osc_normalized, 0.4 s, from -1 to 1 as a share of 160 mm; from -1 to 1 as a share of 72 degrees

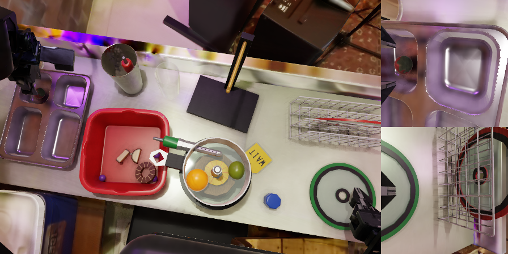R 247 -400 68, 72 1 -69, 2 -100 0, 0. L 398 515 72, -17 23 -96, -97 -19 12, 45. Camera 183 25 802, 22 4 -97, 17 -99 0

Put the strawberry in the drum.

[0.000, 0.000, 0.000, 0.000, 0.000, 0.000, 1.00, -0.027, 0.034, -0.186, 0.012, 0.012, 0.005, 0.26]
